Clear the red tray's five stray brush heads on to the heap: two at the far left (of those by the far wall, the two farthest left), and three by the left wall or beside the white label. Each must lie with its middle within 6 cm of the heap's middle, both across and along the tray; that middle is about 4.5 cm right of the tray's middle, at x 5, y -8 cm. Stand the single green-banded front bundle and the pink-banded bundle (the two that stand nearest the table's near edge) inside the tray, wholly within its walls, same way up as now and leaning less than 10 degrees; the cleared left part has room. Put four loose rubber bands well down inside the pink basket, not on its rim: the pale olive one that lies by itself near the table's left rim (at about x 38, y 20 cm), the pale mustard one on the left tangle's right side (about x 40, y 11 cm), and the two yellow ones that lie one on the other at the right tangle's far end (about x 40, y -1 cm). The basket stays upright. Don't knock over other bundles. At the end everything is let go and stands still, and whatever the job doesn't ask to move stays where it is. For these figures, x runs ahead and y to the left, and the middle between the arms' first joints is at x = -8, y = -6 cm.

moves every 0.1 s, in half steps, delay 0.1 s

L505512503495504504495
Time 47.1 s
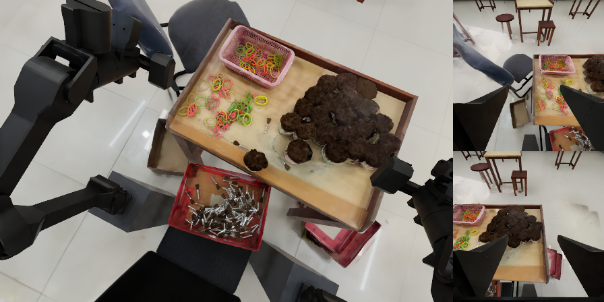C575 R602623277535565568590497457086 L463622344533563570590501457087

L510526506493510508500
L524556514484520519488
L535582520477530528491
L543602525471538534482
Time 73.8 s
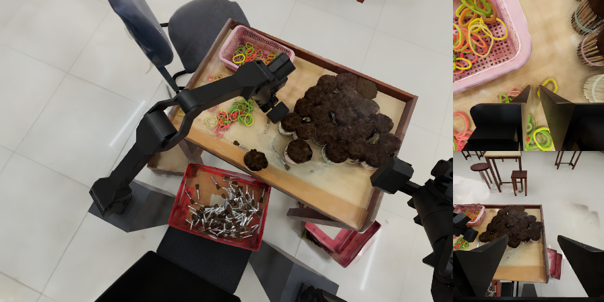C575 R602623277535565568590497457086 L539692346529593522562499421014

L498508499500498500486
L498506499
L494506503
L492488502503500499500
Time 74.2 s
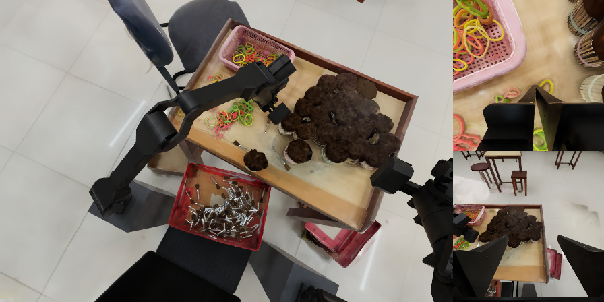C575 R602623277535565568590497457086 L540692345530593521561498421000

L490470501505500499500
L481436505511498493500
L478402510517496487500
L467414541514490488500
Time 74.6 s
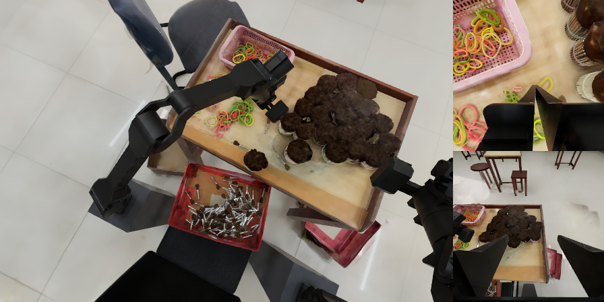C575 R602623277535565568590497457086 L537681346534590528563501422000

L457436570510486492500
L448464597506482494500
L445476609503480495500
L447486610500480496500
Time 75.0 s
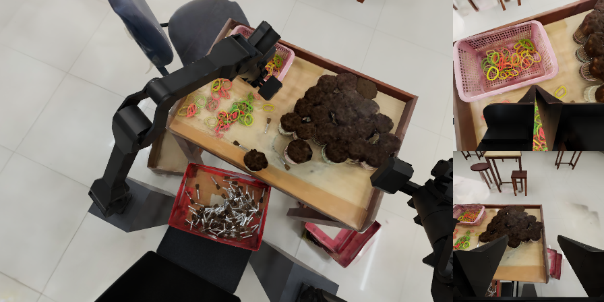C575 R602623277535565568590497457086 L529672362534587536571502429000

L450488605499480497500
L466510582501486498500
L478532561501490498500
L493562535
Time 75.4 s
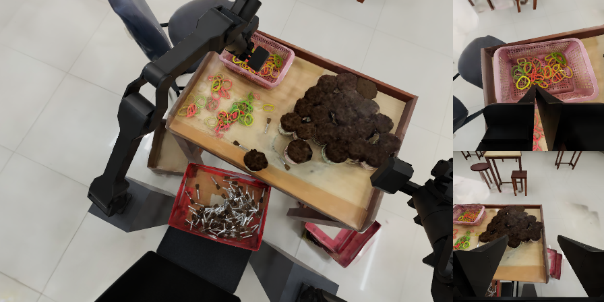C575 R602623277535565568590497457086 L519674382531586541579500439000

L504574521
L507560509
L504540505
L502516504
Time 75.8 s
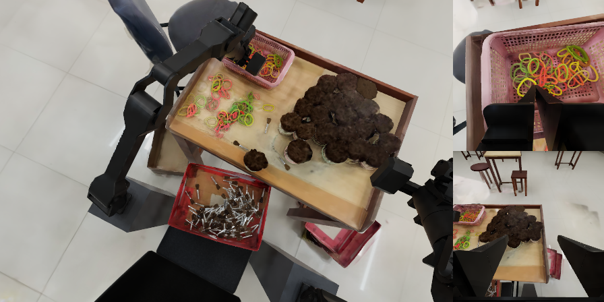C575 R602623277535565568590497457086 L520685384531586541580500439000

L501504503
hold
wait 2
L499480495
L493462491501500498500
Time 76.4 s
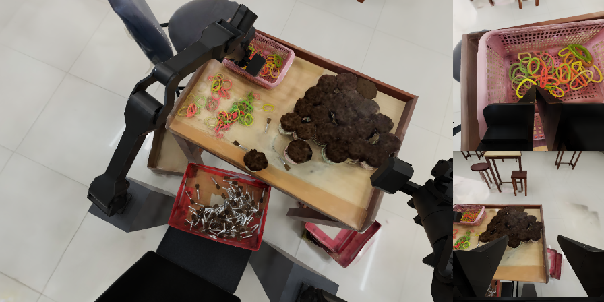C575 R602623277535565568590497457086 L520686385531586541580500439000

L490424485502500497500
L486400480505500496500
L497418466503510499514
L509450452501518503506
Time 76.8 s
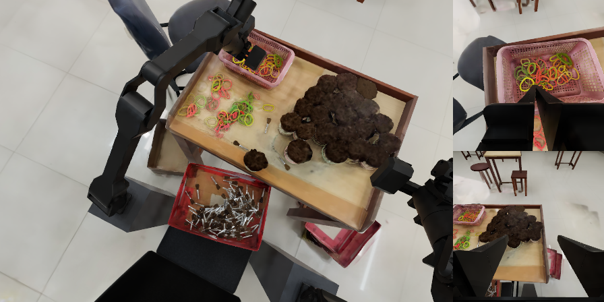C575 R602623277535565568590497457086 L518671382533585542579500439000

L529508427495536509507
L545538408491548511500
L557556394489556515509
L559556391491558516500
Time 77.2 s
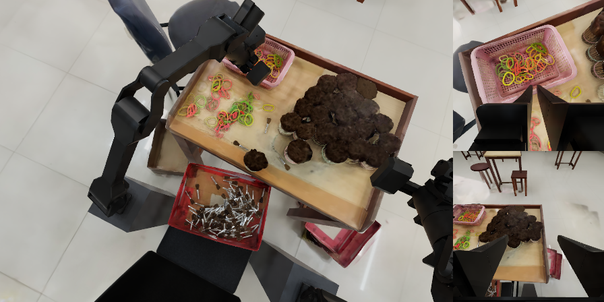C575 R602623277535565568590497457086 L527673364538588527556501417007

L554552397492556514505
L548552403492552514505
L533538431494536510505
L523522458496522507500
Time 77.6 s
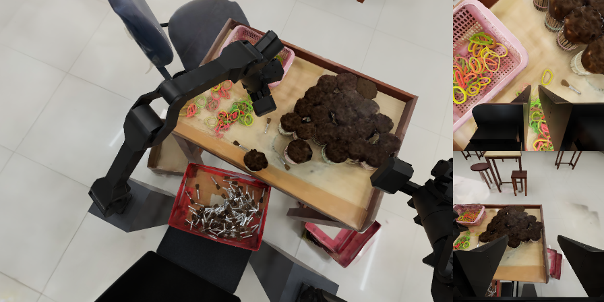C575 R602623277535565568590497457086 L535682346537592510527500404012

L509508484497510501500
L502502497
L498504499
hold
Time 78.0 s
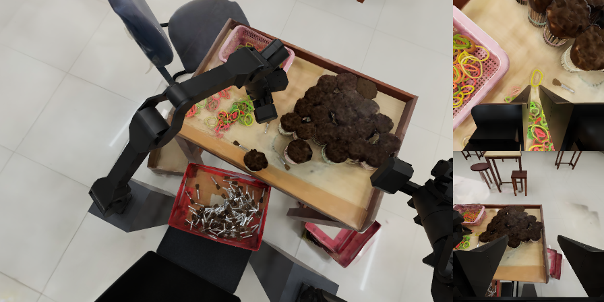C575 R602623277535565568590497457086 L537684342536593506520498402013

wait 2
L506510501508512502500
L514516504514526504500
L519530504516530505500
L519540504512528503500
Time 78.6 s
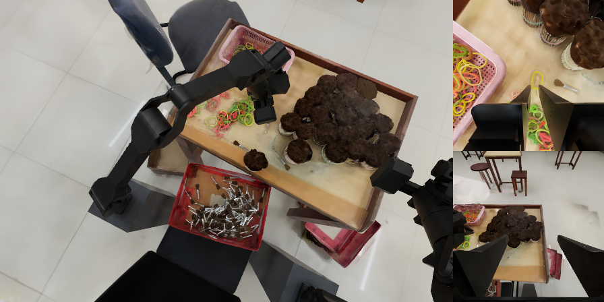C575 R602623277535565568590497457086 L539686342536593507509504400013

L511532504506516501500
L503522502
L502512501
L502512501
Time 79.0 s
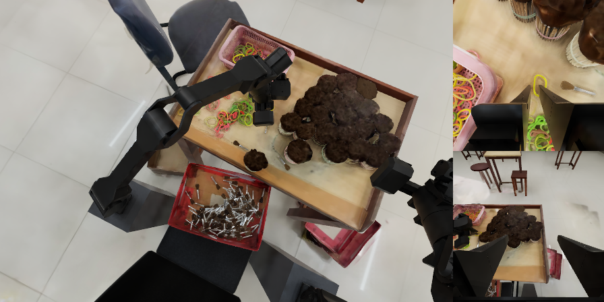C575 R602623277535565568590497457086 L541692343536593507499508400013

L500508500
L500506500
L500504500
L498504499
L498504499
L500506500
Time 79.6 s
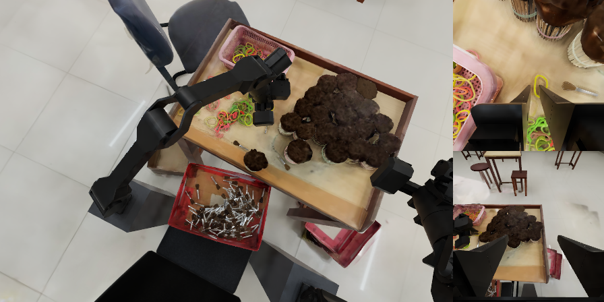C575 R602623277535565568590497457086 L541692343536593508499508400013

L500506500
L500504500
L498506499500500500487
L500504500500500500487
L498504499
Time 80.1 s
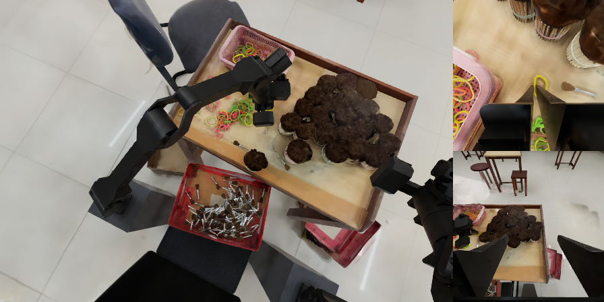C575 R602623277535565568590497457086 L541692343537593507499508400002

hold
L496484500504500498500
L492464498507500495500
L481426509512492491500
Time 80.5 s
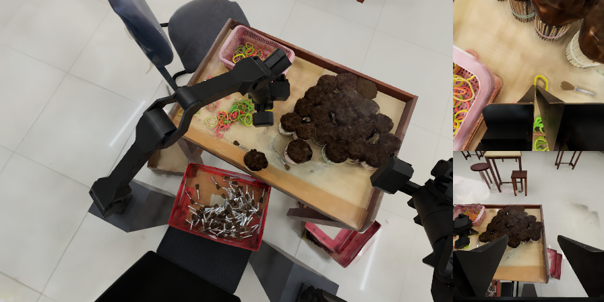C575 R602623277535565568590497457086 L540690343537592509499510400000

L472394521516486484500
L454410554510466483500
L444440583501450482500
L435468608493436484500
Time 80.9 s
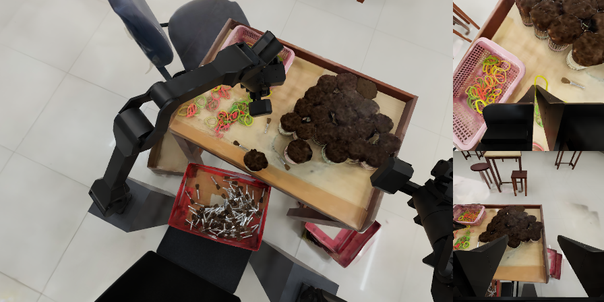C575 R602623277535565568590497457086 L533674353543587524522515404000

L431478617491430483500
L434482617490430482500
L432488616490430482500
L449502595492444486500
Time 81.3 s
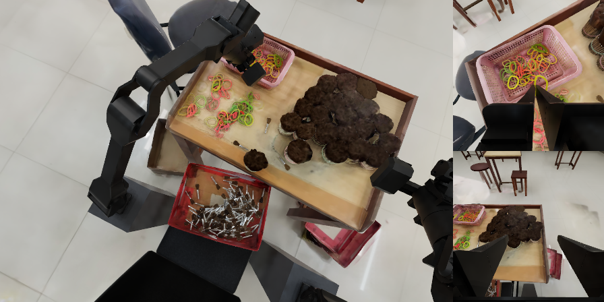C575 R602623277535565568590497457086 L519670377537585538566505425000

L463522575494458490500
L489556542496478495500
L501576526499490497500
L506566513
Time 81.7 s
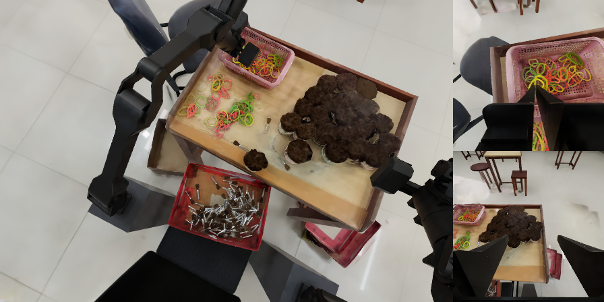C575 R602623277535565568590497457086 L515680387533584543580500440000

L505544507
L502514504
hold
hold
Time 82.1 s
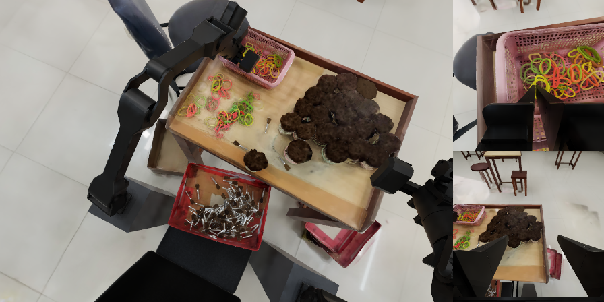C575 R602623277535565568590497457086 L515686388533584543580500440000

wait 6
R488508500497498501500 L500500500500500500518
R478518499496498500500 L500500500500500500518
R450538498490494501494 L498484496500500500514
R429554498486492504494 L496468495
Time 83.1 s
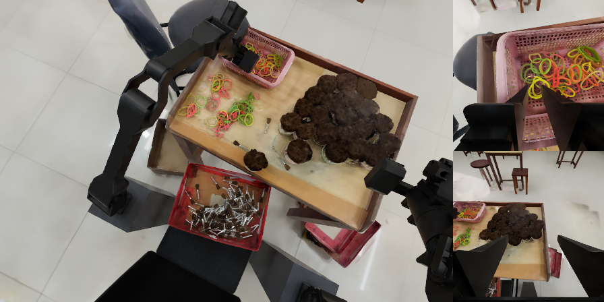C575 R597626276533567566591495459082 L515685388533584543580500440018

R409570497481488505493 L488436486
R403576496479488504500 L483410478
R398578496479488504490 L469416466501498498500
R398578496480488502500 L456434456
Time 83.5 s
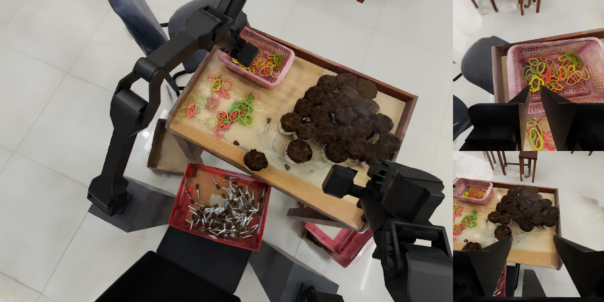C575 R578640276526577559594493468073 L512669384533584543580500440017

R398578496479486504491 L442462445501496498500
R400578497479486504500 L434470438504494498500
R402578498479488504491 L429476435505494496500
R400580497477488503500 L427476434505494496500
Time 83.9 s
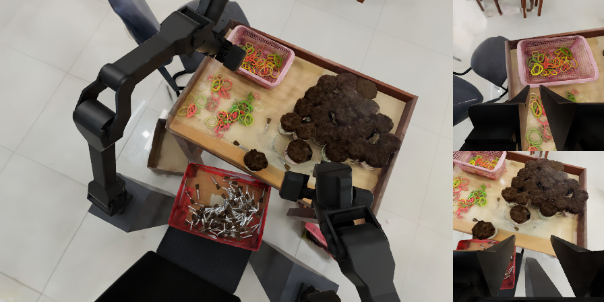C575 R560654275520584550597491477061 L501663374533583546581500442017

R398578496479488504491 L433476440505494496500
R400578497480488502500 L442480445504496498500
R398578496480488502491 L461486461
R398578496479488504500 L473492475501498498500
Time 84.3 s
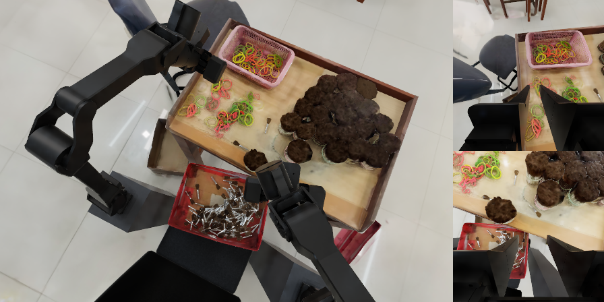C575 R538672273515591537599489488049 L487657362533580550584500446017

R397576498479488504492 L488498488
R397576498479486504500 L498500496
R397576498479486504492
R397576498481488505500
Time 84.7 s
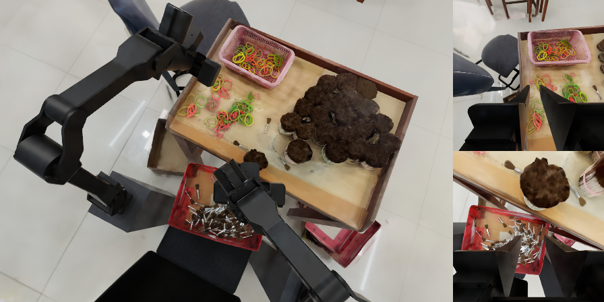C575 R518688272510596524599490499039 L486656361533580551584500446017

R397576498481488505491
R397576498479488504500
R397576498478488506491
R398578496479488504500
